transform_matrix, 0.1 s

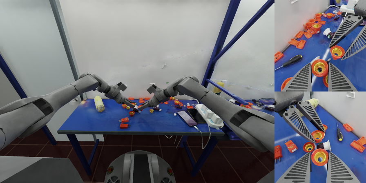R 378 -3 81, 33 61 -71, 88 -48 0, 45. L 405 75 79, 31 -62 -72, -89 -45 1, 45. Base. Camera -240 26 569, 87 1 -50, 2 -100 1
right matrix: 0.345 0.877 0.333 0.378 0.626 -0.480 0.615 -0.003 0.699 -0.004 -0.715 0.081; gripper: 0.045
left matrix: 0.330 -0.893 0.307 0.405 -0.639 -0.450 -0.624 0.075 0.695 0.010 -0.719 0.079; gripper: 0.045
base: 0.000 0.000 0.000

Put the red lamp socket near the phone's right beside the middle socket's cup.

right matrix: 0.350 0.874 0.338 0.375 0.621 -0.487 0.614 0.041 0.701 -0.005 -0.713 0.082; gripper: 0.000
left matrix: 0.330 -0.893 0.306 0.413 -0.639 -0.450 -0.624 0.122 0.695 0.010 -0.719 0.079; gripper: 0.000
